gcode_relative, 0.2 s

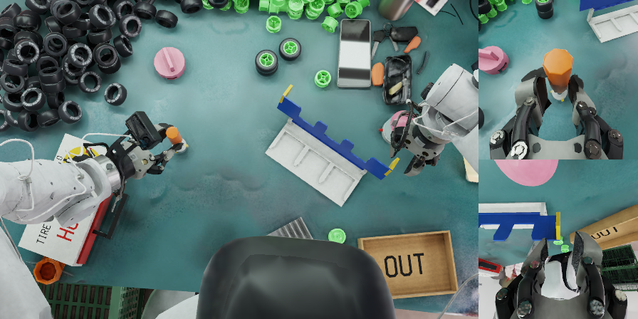R 393 -279 127, -24 15 -96, -53 -85 0, 34. L 406 185 104, 57 -69 -45, -77 -63 0, 26. Camera 167 31 1299, 17 1 -99, 7 -100 0

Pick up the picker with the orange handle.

T1 G91 G1 X0.0 Y0.0 Z0.0 A0.0 B0.0 C0.0 S34.1
T2 G91 G1 X-0.4 Y-0.4 Z-3.6 A0.0 B0.0 C0.0 S0.0
